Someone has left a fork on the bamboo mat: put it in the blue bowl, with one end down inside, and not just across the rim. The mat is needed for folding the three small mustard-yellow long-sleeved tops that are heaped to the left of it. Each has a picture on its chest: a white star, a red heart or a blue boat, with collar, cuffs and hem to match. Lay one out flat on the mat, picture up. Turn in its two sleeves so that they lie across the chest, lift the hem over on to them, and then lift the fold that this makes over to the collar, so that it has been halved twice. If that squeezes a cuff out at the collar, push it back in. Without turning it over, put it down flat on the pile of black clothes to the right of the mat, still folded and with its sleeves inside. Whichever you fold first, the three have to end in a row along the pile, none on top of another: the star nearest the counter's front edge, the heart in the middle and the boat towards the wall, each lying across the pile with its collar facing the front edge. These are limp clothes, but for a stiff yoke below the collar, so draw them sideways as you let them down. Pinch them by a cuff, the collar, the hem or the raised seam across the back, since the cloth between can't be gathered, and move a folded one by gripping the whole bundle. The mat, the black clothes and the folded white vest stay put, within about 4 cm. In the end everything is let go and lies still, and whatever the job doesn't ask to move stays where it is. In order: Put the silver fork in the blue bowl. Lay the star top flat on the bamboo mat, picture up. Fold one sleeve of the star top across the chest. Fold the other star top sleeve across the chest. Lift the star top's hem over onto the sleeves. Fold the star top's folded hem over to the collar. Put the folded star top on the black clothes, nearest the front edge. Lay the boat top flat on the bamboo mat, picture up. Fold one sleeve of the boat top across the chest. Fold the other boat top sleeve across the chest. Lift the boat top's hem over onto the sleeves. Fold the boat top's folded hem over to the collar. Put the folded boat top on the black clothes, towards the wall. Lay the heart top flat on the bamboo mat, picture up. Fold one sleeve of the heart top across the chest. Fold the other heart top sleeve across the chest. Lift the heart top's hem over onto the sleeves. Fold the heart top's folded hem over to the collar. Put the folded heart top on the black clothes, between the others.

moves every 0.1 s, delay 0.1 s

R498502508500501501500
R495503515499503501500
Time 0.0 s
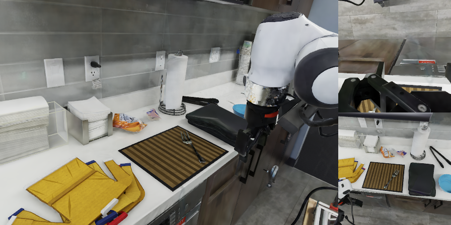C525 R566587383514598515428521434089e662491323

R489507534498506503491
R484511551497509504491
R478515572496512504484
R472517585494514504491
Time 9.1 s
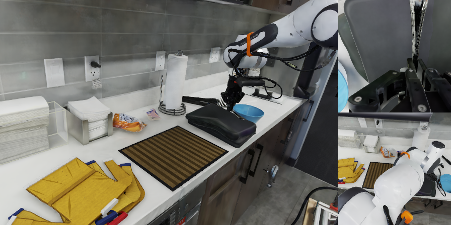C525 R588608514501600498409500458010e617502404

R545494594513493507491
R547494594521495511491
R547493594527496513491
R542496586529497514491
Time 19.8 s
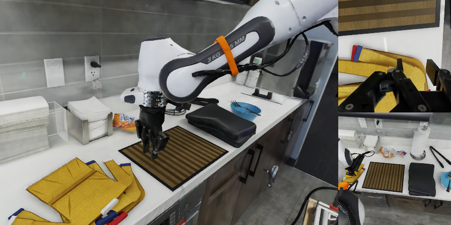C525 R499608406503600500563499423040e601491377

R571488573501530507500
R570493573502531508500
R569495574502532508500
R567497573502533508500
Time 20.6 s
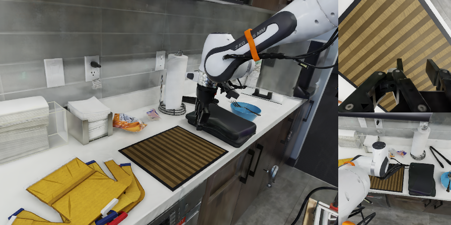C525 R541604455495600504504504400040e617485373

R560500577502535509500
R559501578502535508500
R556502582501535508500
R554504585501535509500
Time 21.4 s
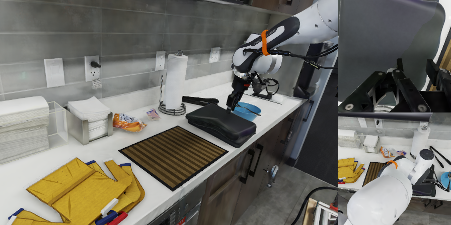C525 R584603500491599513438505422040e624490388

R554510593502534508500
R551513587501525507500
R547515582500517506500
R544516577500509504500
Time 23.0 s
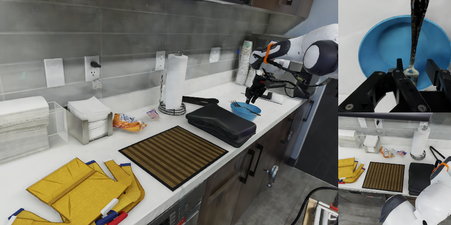C525 R625610554490598518413501451040e633524424

R498504504
R500503502
hold
hold
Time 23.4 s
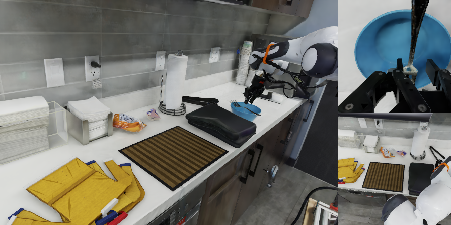C525 R624612556488598519414499449040e633525425

R501498499
R501498499
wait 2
R500499498
R500499498
R500499498
R500499498
R498507499
R497515499
R496521500
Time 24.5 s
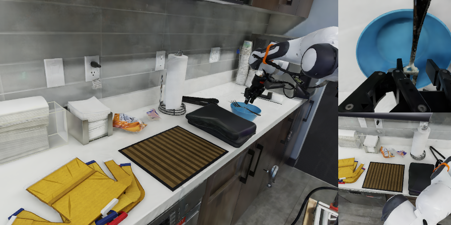C525 R624612556488598519414500449040e633526425

R496526502
R496526504
R497524507
R498521508
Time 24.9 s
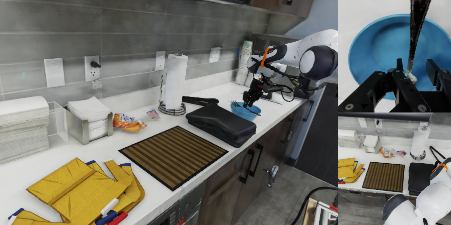C525 R623617555488598517414499448040e632528426

R498519510503502500500
R499514510503502500500
R499509509503502500500
R499505509502502500500
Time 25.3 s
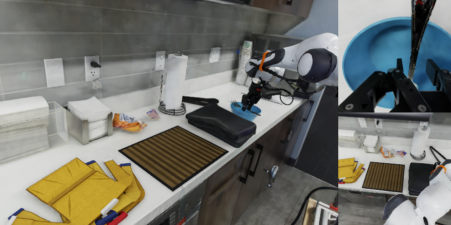C525 R623622555488598516414499449040e632530427

R500503509
R500503509
R500503508
R500504507502502500461
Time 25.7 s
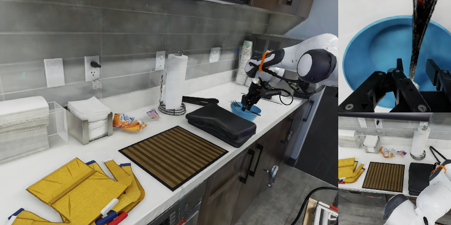C525 R623622556489598517414499449040e632530427

R500503505502501500461
R500502503501501500464
R499500501501501500473
R500499501500500500482
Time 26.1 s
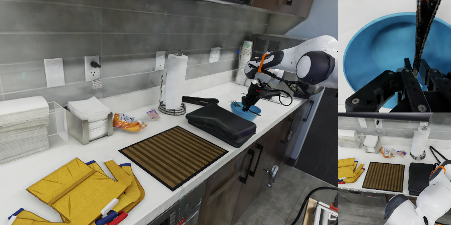C525 R623623557489598519414500450015e632532427

R500498500500500500490
R500499499500500500490
R500499499500500500490
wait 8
R499492502
R497485505
R494483514502500501490
R491485521503500502490
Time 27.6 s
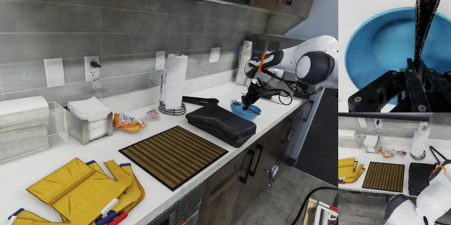C525 R622621559489597520413500450011e632532428

R490492527503499503490
R489500533504499504490
R490508533506500505490
R491512530508500506490
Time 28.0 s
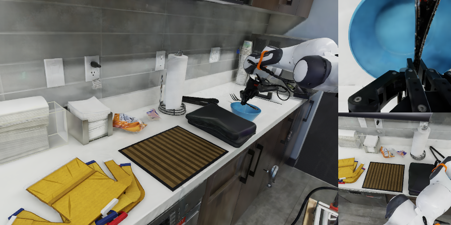C525 R620617565487596525414501450011e631536429

R494514522513500509490
R497513517519500512490
R501513507521498514490
R504513495522497514490
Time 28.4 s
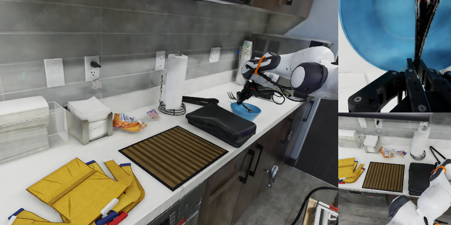C525 R617620574479590539412501452011e632541431

R503510488519497512490
R509507483517497511490
R500500500500500500490
R500500500500500500490
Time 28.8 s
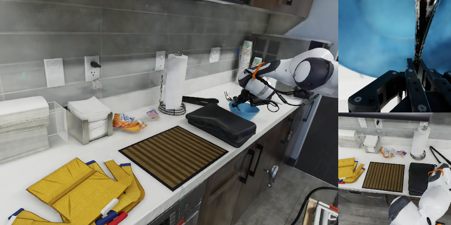C525 R611624575473581552412501452011e633539430

hold
hold
hold
R504500499500505500490
R508499499499510501490
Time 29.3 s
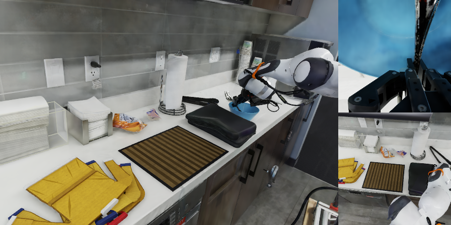C525 R611624576473581552412501453011e633539430

R513498499499515500490
R515497498499518500490
R515496497499520500490
R514496495500520500490
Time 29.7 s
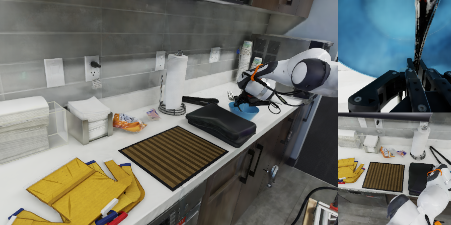C525 R615624577480581555406500466011e631539430

R514497495501519500490
R515499494503518500490
R515501494504517500490
R515503493505516501490
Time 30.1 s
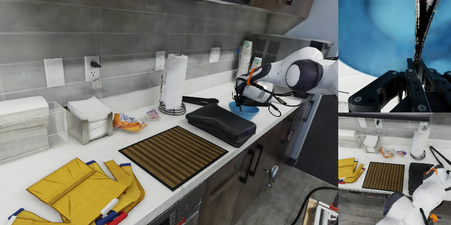C525 R619624578491579560401500484011e626538429

R510502493503511500490
R506500494501507500490
R503499494500503500490
R503499495
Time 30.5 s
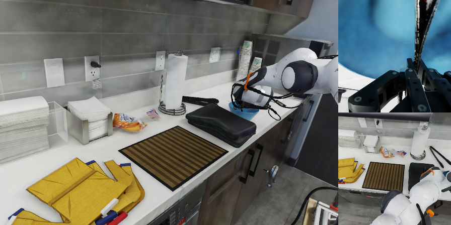C525 R621625577497577564400500495011e623538429

R503499495499501500523
R502499495499501500523
R501499495499501500522
R499500496499500500514
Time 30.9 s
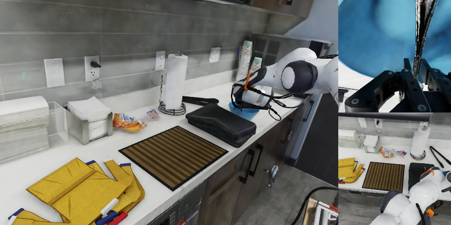C525 R622625577498577564400500496024e622538429

R498500497499500500505
R499500498
hold
hold
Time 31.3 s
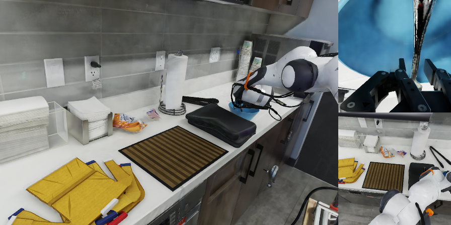C525 R622625576498577564400500497034e622536428

hold
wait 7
R500497492494500500500
R500494484489501500500
R501489475483501500500
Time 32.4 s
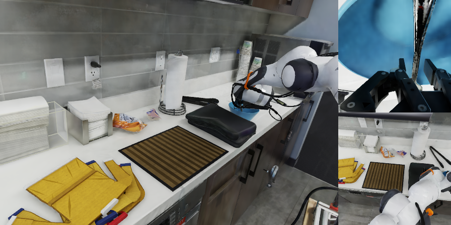C525 R622625575498579561400500497034e622535428

R501486469479501499500
R502491466478500499500
R504497466479499498500
R506505468481498497500
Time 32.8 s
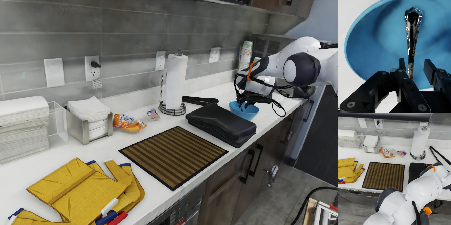C525 R622622566497590544400498498034e620530426

R508512471482497497500
R508515474482496497500
R509515476482496497500
R510510483487497497500
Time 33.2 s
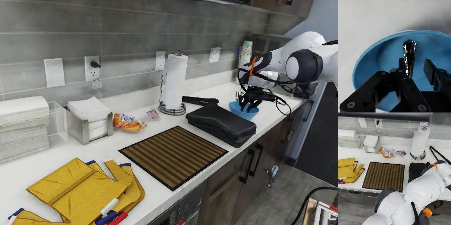C525 R622625555496597524400497495034e621527425

R511507489493498497500
R511507493497498497500
R510506492499498497500
R511505490499498497500
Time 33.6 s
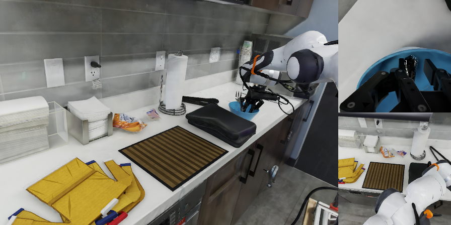C525 R624627550497599515400497495034e622527425

R511502487500498497500
R511499486501498497500
R510498485501498498500
R509498484502497498500
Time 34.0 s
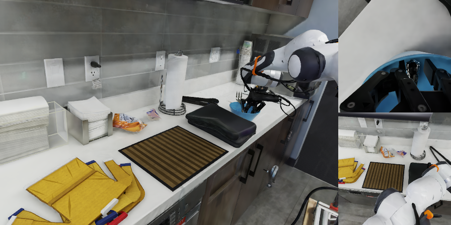C525 R626628547497599514400498496034e622525424

R508499484502497498500
R506500488502496497500
R504500492502496497500
R502500496502496497500
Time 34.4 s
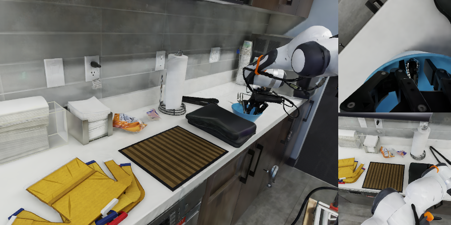C525 R627628543497599513400497496034e622521422

R503500499502496497500
R502494503502496497500
R502488507502497497500
R501477508501497498500
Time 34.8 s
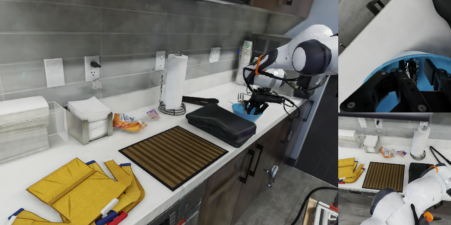C525 R627627543498599514400498495034e622520421

R500468508499496499500
R501459506497496499500
R502454505496496499500
R504459504496496498500
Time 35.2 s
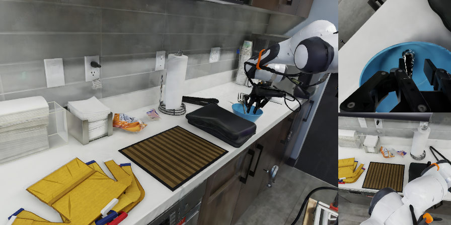C525 R626619543498599513400498493034e623518420

R505466504497496498500
R505481504498497498500
R505492505
R505499505
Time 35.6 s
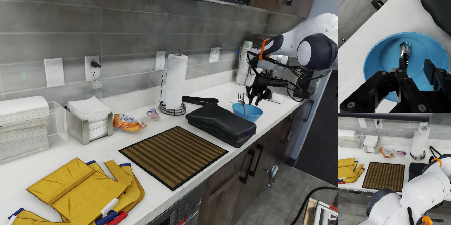C525 R626608543498599510400499491034e623516418

R505501505
R505501505
R505501505
R504501506
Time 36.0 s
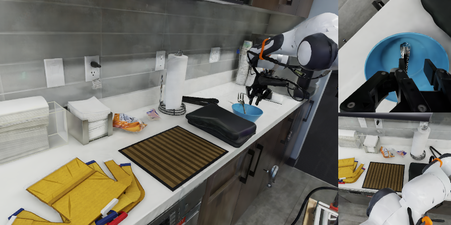C525 R627608543498599510400499491034e623516418

R502502506
R500503505
R499503504
R499502502
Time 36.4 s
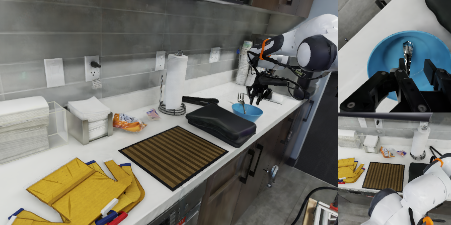C525 R628608544499600510401500490034e624517419

hold
hold
R500498499
R500499498
